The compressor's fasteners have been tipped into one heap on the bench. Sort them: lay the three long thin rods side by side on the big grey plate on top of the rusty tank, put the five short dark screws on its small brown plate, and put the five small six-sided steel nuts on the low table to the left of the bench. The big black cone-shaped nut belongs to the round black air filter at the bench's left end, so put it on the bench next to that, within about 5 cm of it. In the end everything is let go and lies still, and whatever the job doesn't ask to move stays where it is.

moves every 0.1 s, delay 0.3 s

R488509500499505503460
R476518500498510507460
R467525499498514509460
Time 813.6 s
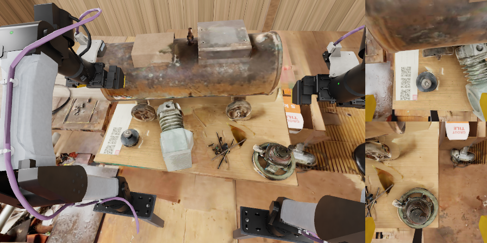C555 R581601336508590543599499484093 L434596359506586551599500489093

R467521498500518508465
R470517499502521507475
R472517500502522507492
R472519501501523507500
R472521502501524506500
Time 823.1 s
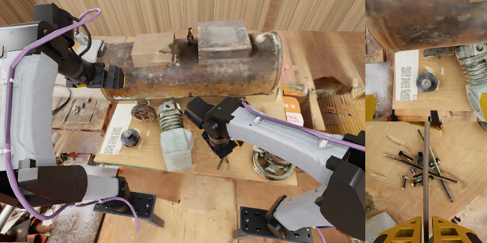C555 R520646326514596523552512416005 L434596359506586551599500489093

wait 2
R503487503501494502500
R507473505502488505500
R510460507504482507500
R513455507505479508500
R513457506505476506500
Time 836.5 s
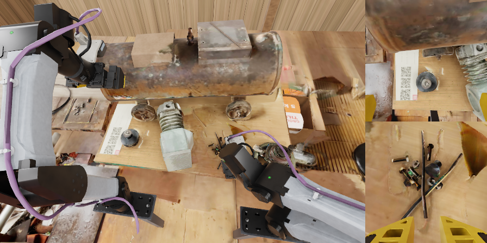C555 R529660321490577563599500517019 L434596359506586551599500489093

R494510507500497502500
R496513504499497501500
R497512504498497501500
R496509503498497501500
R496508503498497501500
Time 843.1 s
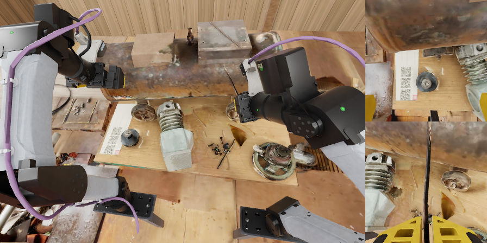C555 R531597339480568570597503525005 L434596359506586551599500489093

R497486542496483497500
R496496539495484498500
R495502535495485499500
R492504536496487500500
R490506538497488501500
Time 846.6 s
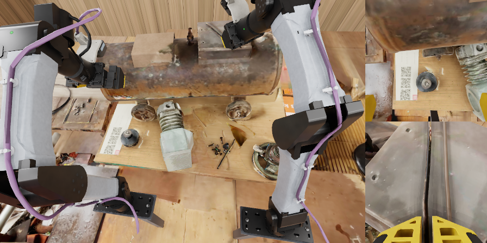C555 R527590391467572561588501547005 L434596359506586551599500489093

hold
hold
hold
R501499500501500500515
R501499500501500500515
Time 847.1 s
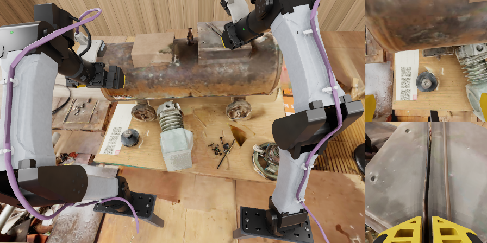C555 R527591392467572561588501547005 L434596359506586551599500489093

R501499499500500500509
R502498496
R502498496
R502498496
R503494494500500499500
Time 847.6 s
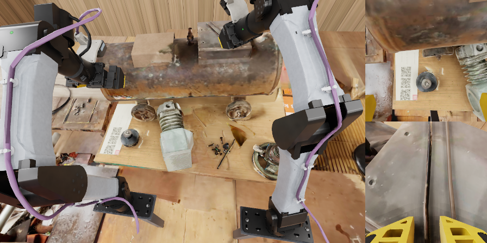C555 R527591393467571562588501547019 L434596359506586551599500489093

R503489492502500500500
R503481489504500500500
R504472485506501501500
R502469472506506503500
R499468460505511506500
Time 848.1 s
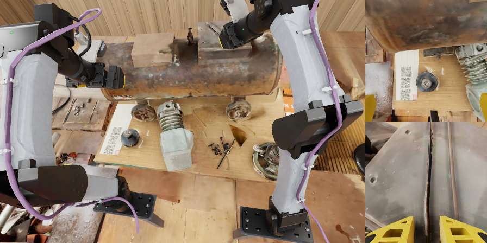C555 R527591392467572561588501547019 L434596359506586551599500489093

R496480454503517509500
R494489460503522511500
R497504469501525511500
R500512477500527512500
R501517481501528511500
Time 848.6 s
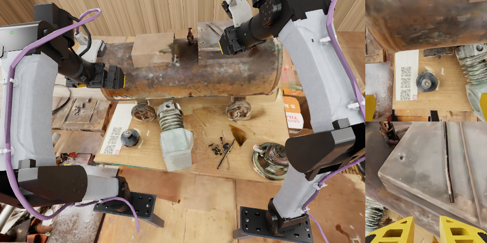C555 R525587378468571562591505541019 L434596359506586551599500489093

R502518481501528511500
R502516481503527511500
R502515482503527512500
R503517482503528511500
R503518482503527511500
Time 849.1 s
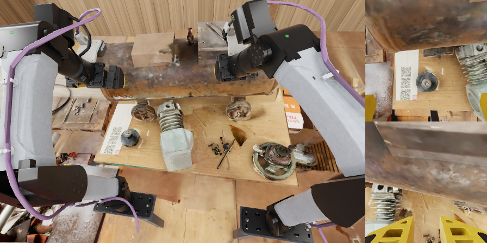C555 R522599363477575562597516516019 L434596359506586551599500489093

R504520481503527510500
R506520479504527509500
R506519479504526508500
R508520479505526507500
R509522480506526507500
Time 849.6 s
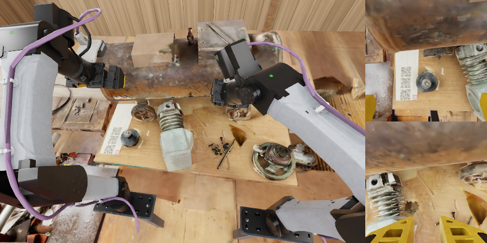C555 R520612352487577562597524491019 L434596359506586551599500489093

R511524479506525506500
R511525480507525505500
R511525483508525504500
R511527484508524503500
R511529486510524502500
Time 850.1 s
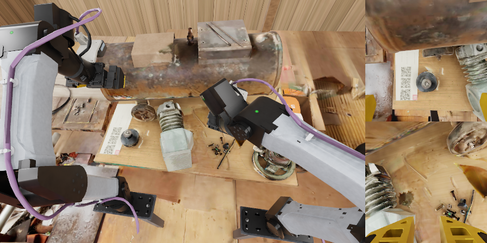C555 R520626339497578562591527469019 L434596359506586551599500489093

R511530487512524501500
R510531489513523500500
R508533493513521498500
R508531497513519497500
R507526499514516497500
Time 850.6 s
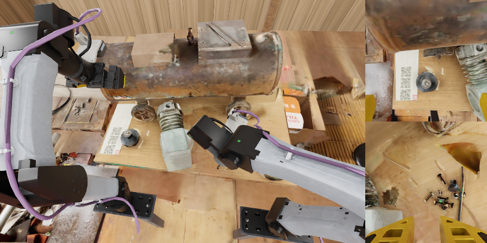C555 R520640330509576564583529453019 L434596359506586551599500489093

R507519501514513497500
R508514501513511497500
R509507503511509498500
R510506503509507497500
R511506503507505497500
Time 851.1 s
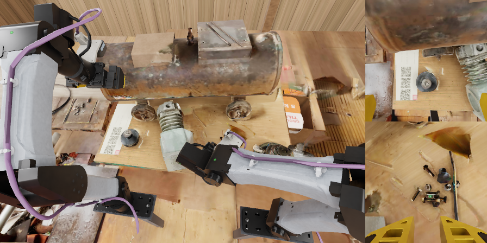C555 R519653326521571567576531443019 L434596359506586551599500489093

R511509502506503496500
R511509501505503495500
R510509502505503495500
R510508502505502495500
R511507501505502495500
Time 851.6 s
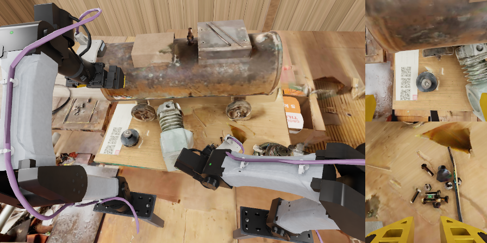C555 R519656326523568569572536441019 L434596359506586551599500489093

R511503501505502495500
R510501502504502494500
R511500502504502494500
R511500501504502494500
R511499501504502494500
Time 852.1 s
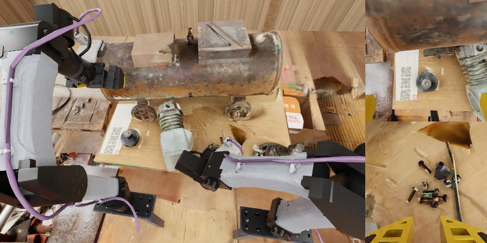C555 R519659326523568569572536441019 L434596359506586551599500489093

R510500501504502495500
R508500500503501496500
R506500500501501497500
R503499500
hold
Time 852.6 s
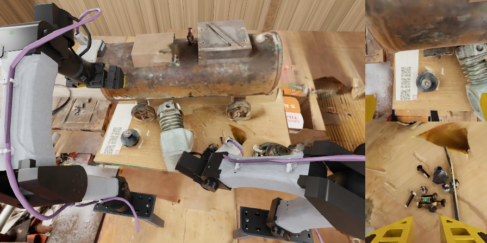C555 R520659327526566571572536441019 L434596359506586551599500489093

hold
hold
R504510497497500494500
R507518495495501491500
R508523494494501489500
R506517495495501492500
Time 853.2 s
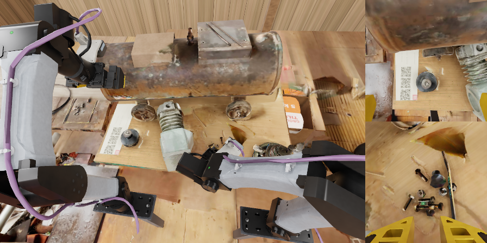C555 R521659327528564572572535441019 L434596359506586551599500489093

R504512496496500494500
R503510497497500495500
R503509497497500495500
R503509497497500495500
R502507498497500496500
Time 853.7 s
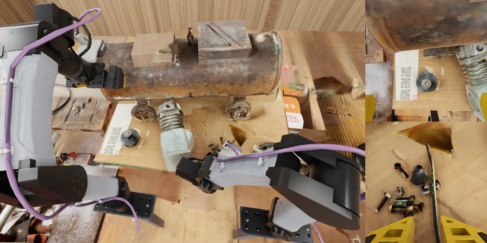C555 R524666325536565567575522438019 L434596359506586551599500489093

R502506498497499496500
R502505498498499497500
R501505498498500497500
R502505498498500497500
R501504499498500498500
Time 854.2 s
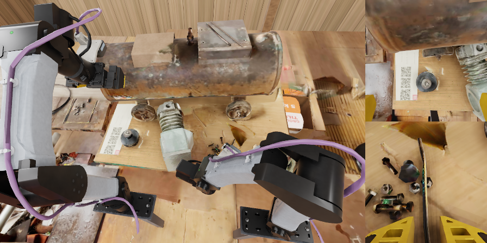C555 R526670324540564565576516437019 L434596359506586551599500489093

hold
R499502499
R499502499
R499502499
R499502499
R499501499
R499501499
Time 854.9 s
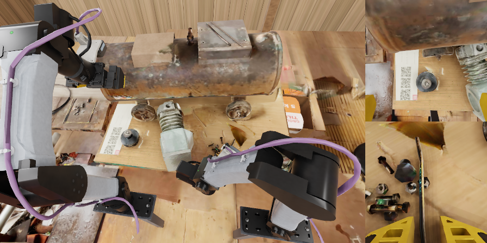C555 R527671324542563565577514437019 L434596359506586551599500489093

R499501499
R499501498
R499501498
R499501499
hold
R499501499499500500495
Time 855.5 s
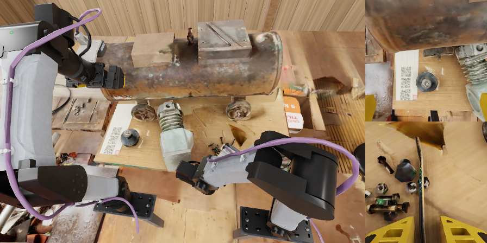C555 R527671324542564565577513437019 L434596359506586551599500489093

R499501499499500501495
R499501500500500501494
R498501501500500501495
R498501501501500501495
R498500501501500501495
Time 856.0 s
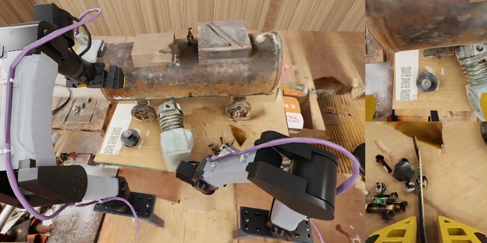C555 R527671324543564564577511437014 L434596359506586551599500489093

R497500501501500501495
R498500501501500501495
R498500502501499501495
R497500502501499501495
R496496503502500504507
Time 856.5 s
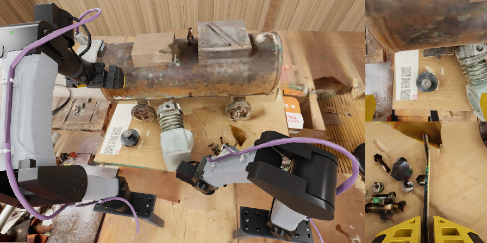C555 R527671324543564563577511437007 L434596359506586551599500489093

R494491504503500506500
R490482505506500510500
R487473507508500515500
R486458508511500520500
R486448509513500522500
R491449507513500520500
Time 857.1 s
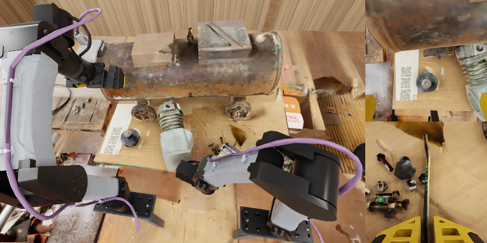C555 R525670324540566564576515437007 L434596359506586551599500489093

R495455505512500517500
R499470503508500510500
R502482502506500505500
R503490501504500501500
R503492501503500501500
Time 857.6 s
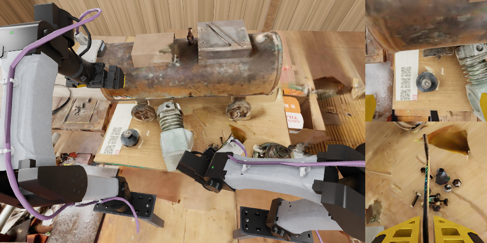C555 R520655327522565572568543441007 L434596359506586551599500489093

R504492501503500500500
R504492501503500501500
R503492501503500500500
R504495501
R504498501
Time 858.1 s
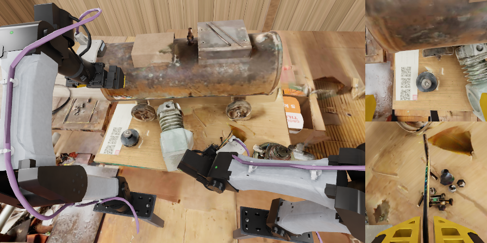C555 R519653327520565573567546441007 L434596359506586551599500489093

R504499501
R504499501
R503500500
R503500500
R502501500
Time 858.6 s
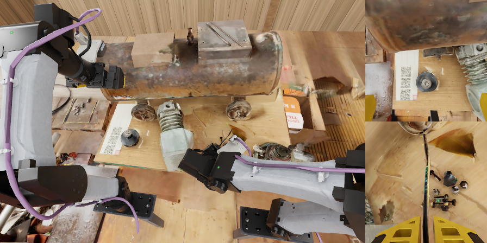C555 R519651327519564575567547442007 L434596359506586551599500489093

hold
hold
hold
hold
R502486502497497501500
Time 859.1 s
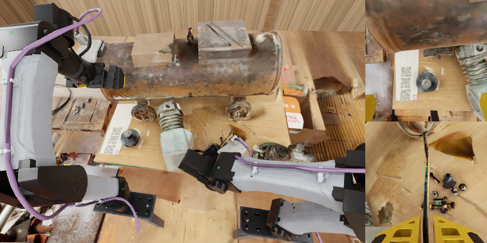C555 R520651327520563575567547443007 L434596359506586551599500489093

R505472505494493502500
R508453507492486503500
R507440508490481502500
R505435508490475500500
R504437507491471496500
R505441507492469493500
R503441507494467491500
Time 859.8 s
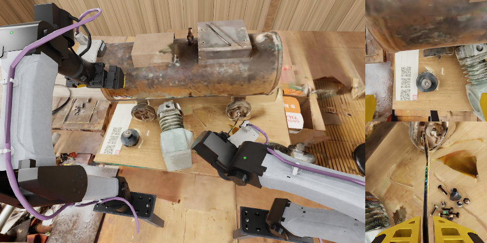C555 R525636331511565575570549447007 L434596359506586551599500489093

R502440511498467491500
R501438514500466490500
R500440520502466489500
R498442525504465488500
R495453528503466487500
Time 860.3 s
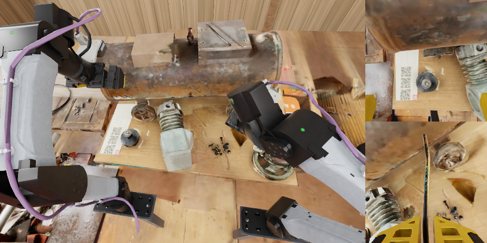C555 R532613336500568573584540463007 L434596359506586551599500489093

R493461528503468488500
R492465530504469490500
R493467532505470491500
R496470536505471491500
R496472539505471492500
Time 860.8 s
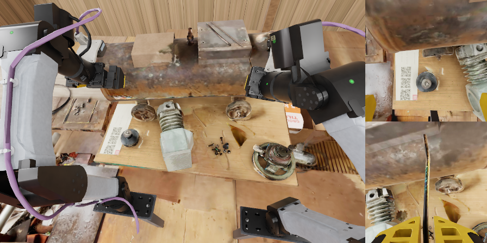C555 R540591347490567573597523492007 L434596359506586551599500489093

R496478542505472493500
R496483543505473494500
R496487544505474495500
R492489546506476497500
R488491547507479499500
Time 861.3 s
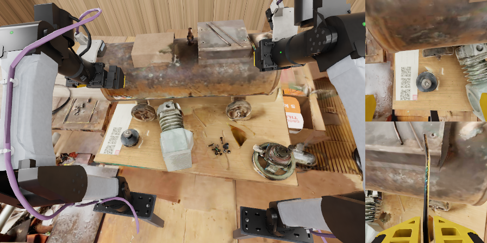C555 R545584360484569571599508514007 L434596359506586551599500489093

R485493547507481501500
R480496546507485503500
R478498542506488504500
R476499537506491505500
R476496534507492506500
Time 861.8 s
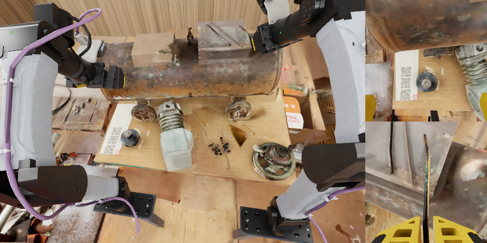C555 R546584379477570568594497535007 L434596359506586551599500489093

R477492527507493506500
R480491524507494506500
R483492522507495506500
R485496521506495506500
R485498521505495506500
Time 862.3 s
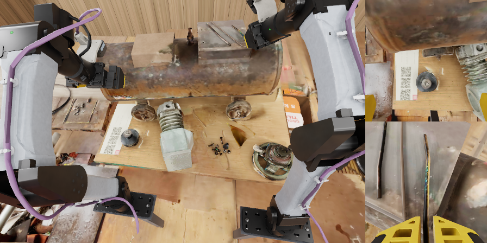C555 R544588388475571566592497539007 L434596359506586551599500489093

R485500521505495506500
R485499521505495506500
R485498520505495506500
R485499520505495506500
R485499519504495506500
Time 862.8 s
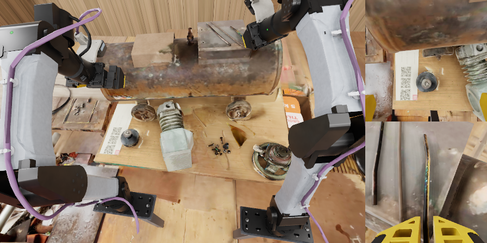C555 R543590390475572565592497539007 L434596359506586551599500489093

R485499518504495506500
R485498517504495506500
R485498516504495506500
R485498516504495506500
R485498516504495506500
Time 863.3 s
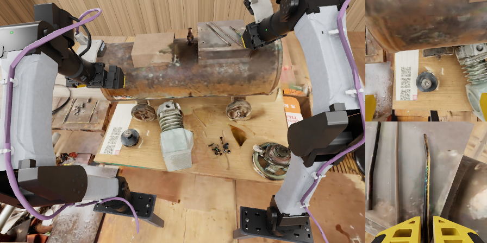C555 R543591391475572565592497539007 L434596359506586551599500489093

R486498516504495506500
R487497513503496506500
R489498508502496505500
R492498503501497504500
R495498500
R498498499
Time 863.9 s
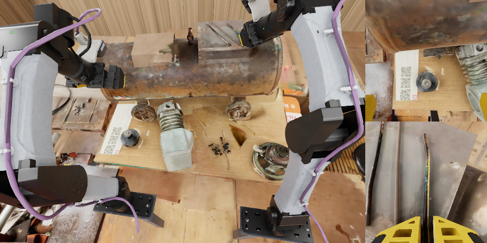C555 R541591395471569566591498541007 L434596359506586551599500489093

hold
R501498500
R502498500
R502499500
R502498500
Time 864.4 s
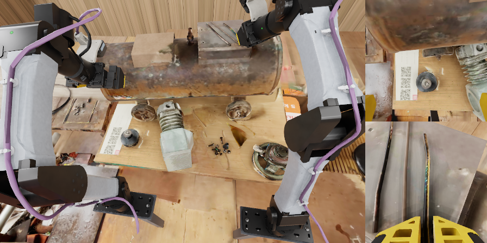C555 R539591395467568566590501544007 L434596359506586551599500489093

R502499500
R502499500
R502499500
R502499500
R501499500501501499514
R501499500501501499510
R501499500500501499505
R502501498
R502501498
R501501498
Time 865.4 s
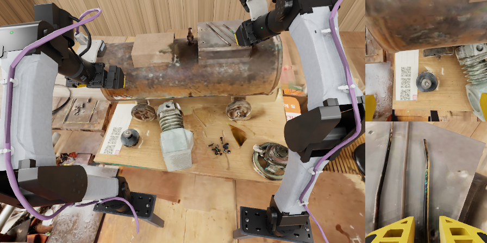C555 R539590395467567566590501544018 L434596359506586551599500489093

R501501498
R501496496501501499500 L514506498498503499460
R501491494 L528511496497506498460
R501485491503500500500 L539517494495508497464
R500479487504500500500 L540519492494508497484
R501474484506500500500 L537516493496506498492
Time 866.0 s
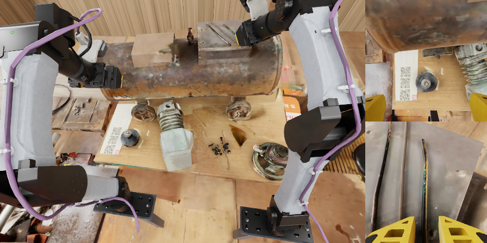C555 R540590396468567567590500543017 L436596359507586550599499486064

R507472478505501500508 L537515494497505498500
R512473472504503500508 L537516495497505499500
R516479470502504500505 L537516496496504499500
R525492466497507499505 L536517497496504500500
R533500464494510499505 L537519498496503500500
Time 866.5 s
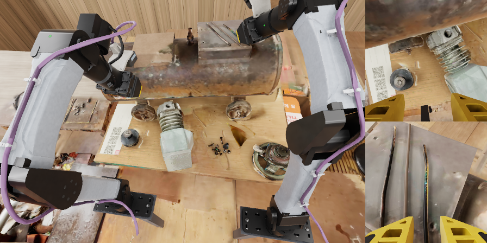C555 R540586393468565569590499543022 L454604355518590539595494471039

R538507462492512499500 L537523498495503501500
R537510460491512499500 L537523498495503501500
R536511459491512498500 L538522498496503502500
R535511459491512498500 L538521497496503502500
R534513458490513499500 L538521495497503502500
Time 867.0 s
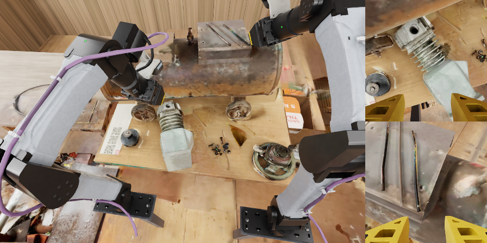C555 R549583382475566570594499534029 L470610351524592531591490460039

R534514458490513499500 L537521494497503502500
R533515457489513499500 L537521494497503502500
R533516457489514499500 L538522494497502503500
R532517456489514500500 L538523494497502503500
R531517455489514500500 L538521494498501503500
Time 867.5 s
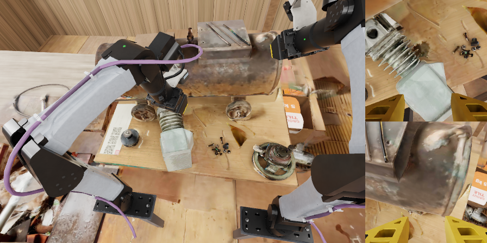C555 R562586370487573567598500519029 L487616347526594523587489451039

R530517455489515500500 L538520496499500502500
R529517454489515500500 L540519497500500502500
R528518454489515501500 L541517499501499501500
R527518453489516501500 L542517501501498501500
R526518453489516501500 L541519503501498501500
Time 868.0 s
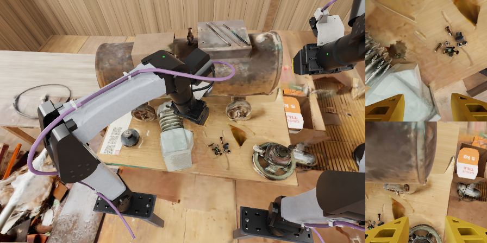C555 R576591356500580561600500501029 L502626342523596515583489446039

R525519453489516502500 L540521504501497502500
R523518455489516502500 L538524505501496502500
R521518457489516502500 L537526505501496502500
R517517459490515502500 L535526505501496502500
R510514468492511502500 L525519506501496502500
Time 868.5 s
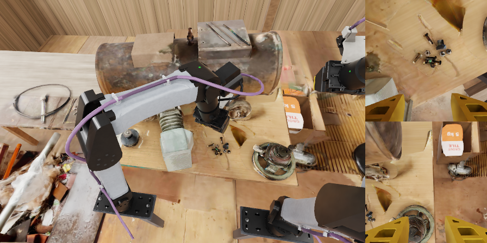C555 R588596342511585552598500480029 L518635339520597512582490444039

R503509477494506502500 L520518506502496502500
R498506484495502502500 L516517506502496502500
R497506486496502502500 L516518506502497502500
R497505487496501502500 L512514505502497501500
R497505488496501502500 L508514505502498501500
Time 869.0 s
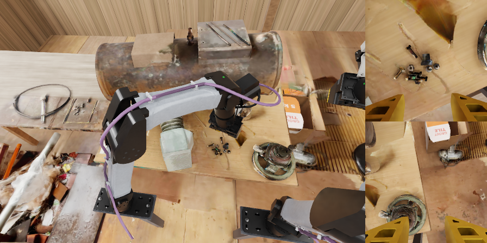C555 R594600333517588544594499466029 L528644339518598510584491446039

R497504489497501501500 L505512505502498501500
R497503492 L503515504502498502500
R498502496 L501518503501498503500
L499520502501498503500
L497522500500499504500
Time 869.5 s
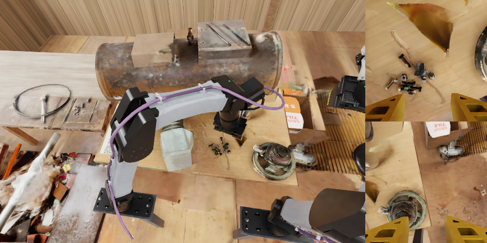C555 R594601331517589541594499465029 L532648340519598511584490447039

L496523500500499504500
L497520500500499504500
L497518500500499504500
L497515500500499504500
L496515500500499504500
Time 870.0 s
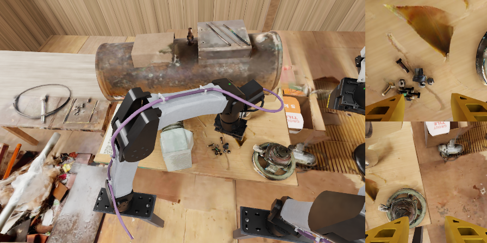C555 R593601330517590541594499465029 L533651341520597512584489447039

L495515499500499505500
L495514499500499505500
L495512499500499504500
L497507499500499503500
L498502500
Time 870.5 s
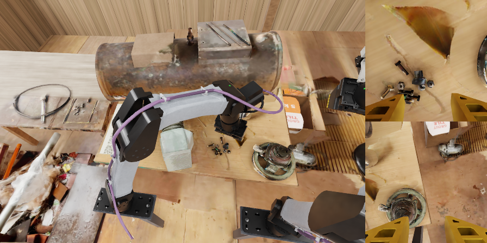C555 R593601330517590541594499465029 L533652341519597512585490448039

hold
hold
hold
L500511498505500499500
L499520497509500498500
